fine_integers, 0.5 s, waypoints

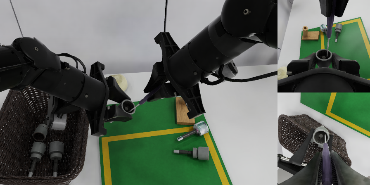R 350 -84 231, 29 49 -82, -86 -24 -45, 10. L 384 -31 158, 17 -67 -72, -96 5 -27, 32. Camera 5 -9 583, 70 -10 -71, -14 -99 0
34980,-8426,23078,-20943,14313,467,1040,38448,-3065,15811,17249,-20107,9525,3236

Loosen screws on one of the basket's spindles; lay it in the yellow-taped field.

35001,-8185,22606,-23491,9852,-1070,0,38442,-3123,15923,17150,-20104,9624,0
